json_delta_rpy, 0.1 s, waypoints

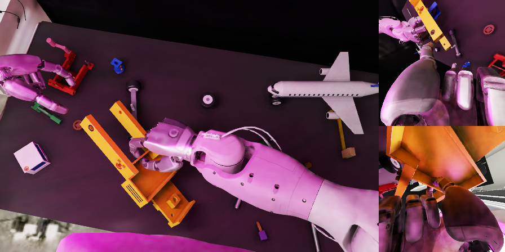R 331 145 115, -27 60 -75, -71 -66 -26, 2, tips -40 -91 192, -40 -99 191, -26 -78 97, -6 -81 91, 13 -87 80. L 423 321 210, -26 -57 -78, 83 28 -48, 79, tips -60 55 195, -64 149 195, -28 80 95, -9 83 91, 11 89 80. Camera 220 2 802, 30 5 -95, 16 -99 0

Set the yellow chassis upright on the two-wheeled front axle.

{"right": {"position": {"x": 16.9, "y": -9.0, "z": 3.8}, "rotation": {"roll": 7.7, "pitch": 11.2, "yaw": -10.7}, "grip": 0.00, "thumb": {"thumb_x": -0.2, "thumb_y": 0.4, "thumb_z": 0.3}, "index": {"index_x": 0.0, "index_y": -0.1, "index_z": 0.1}}, "left": {"position": {"x": -20.4, "y": -26.3, "z": -23.7}, "rotation": {"roll": -11.0, "pitch": 11.9, "yaw": 11.4}, "grip": 0.79, "thumb": {"thumb_x": 0.5, "thumb_y": 1.5, "thumb_z": 0.2}, "index": {"index_x": 0.8, "index_y": -1.8, "index_z": 0.3}}}
